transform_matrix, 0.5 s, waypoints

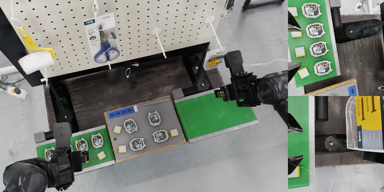R 557 -341 175, 42 3 -91, 4 -100 -2, 40. L 459 219 171, 42 -6 -91, -14 -99 0, 56. Camera 161 56 1198, 40 -10 -91, -25 -97 0
right matrix: 0.906 0.042 0.421 0.557 0.032 -0.999 0.032 -0.341 0.422 -0.015 -0.907 0.175; gripper: 0.040
left matrix: 0.898 -0.140 0.418 0.459 -0.127 -0.990 -0.058 0.219 0.422 -0.001 -0.907 0.171; gripper: 0.056

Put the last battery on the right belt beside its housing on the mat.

right matrix: 0.907 0.031 0.420 0.561 0.027 -1.000 0.016 -0.404 0.421 -0.003 -0.907 0.169
left matrix: 0.897 -0.139 0.419 0.459 -0.126 -0.990 -0.058 0.219 0.423 -0.001 -0.906 0.171
